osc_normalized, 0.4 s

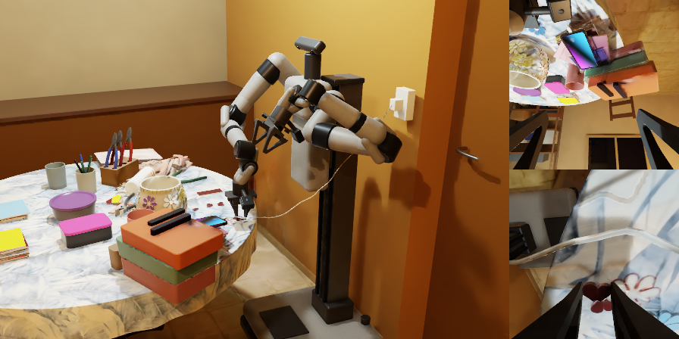R 296 110 25, 0 1 -100, 100 -5 0, 27. L 277 262 333, 59 1 -81, -3 100 -1, 89. Camera 797 1715 816, -31 -89 -34, -95 33 0

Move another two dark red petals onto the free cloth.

[0.014, -0.053, 0.013, 0.001, -0.003, 0.003, 0.49, 0.000, 0.000, 0.000, 0.000, 0.000, 0.000, -0.98]
